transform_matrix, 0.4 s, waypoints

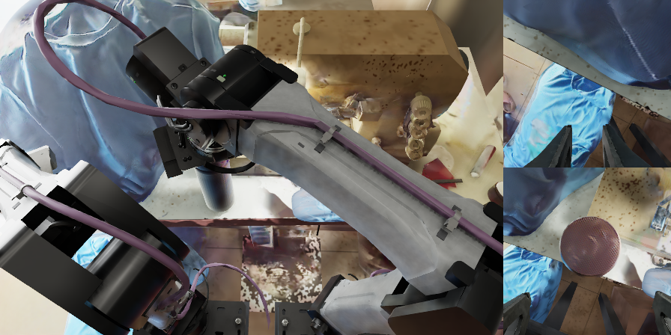R 221 86 284, 45 18 -87, 37 -93 0, 88. L 178 374 137, 29 16 -94, 49 -87 0, 22. Camera -80 0 714, 52 4 -85, 3 -100 -2
right matrix: 0.811 0.372 0.451 0.221 0.326 -0.928 0.178 0.086 0.485 0.003 -0.875 0.284; gripper: 0.088
left matrix: 0.823 0.490 0.288 0.178 0.463 -0.872 0.160 0.374 0.329 0.002 -0.944 0.137; gripper: 0.022

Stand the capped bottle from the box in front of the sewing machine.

done
